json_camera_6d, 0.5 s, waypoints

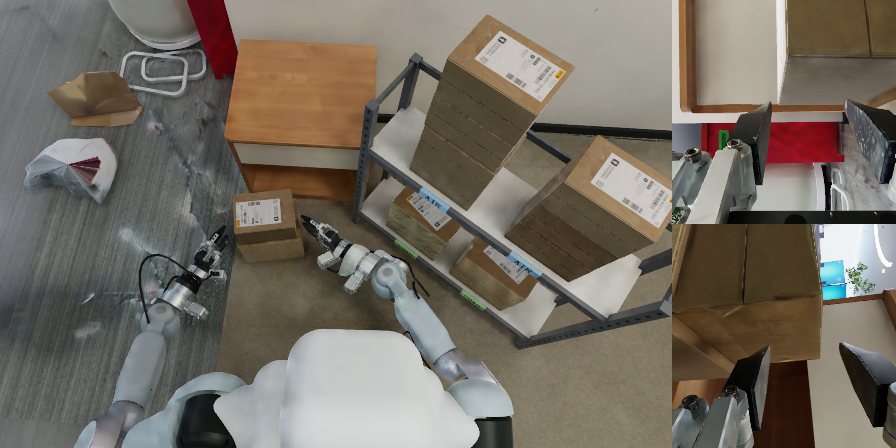R -90 -7 1319, -79 -55 25, 0 -42 -91, 47. L -317 25 1305, 48 -79 39, 1 44 90, 47. Camera 1519, 1 -34 -94
{"right": {"position": [-0.090, -0.007, 1.319], "rotation": [-0.609, 0.718, -0.337, 0.005, -0.422, -0.907], "gripper": 0.047}, "left": {"position": [-0.317, 0.025, 1.305], "rotation": [0.880, 0.424, -0.217, 0.007, 0.443, 0.896], "gripper": 0.047}}

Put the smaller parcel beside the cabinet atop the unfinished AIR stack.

{"right": {"position": [-0.109, -0.033, 1.356], "rotation": [-0.614, 0.715, -0.333, -0.004, -0.425, -0.905], "gripper": 0.047}, "left": {"position": [-0.307, -0.004, 1.341], "rotation": [0.881, 0.421, -0.217, 0.007, 0.447, 0.894], "gripper": 0.046}}
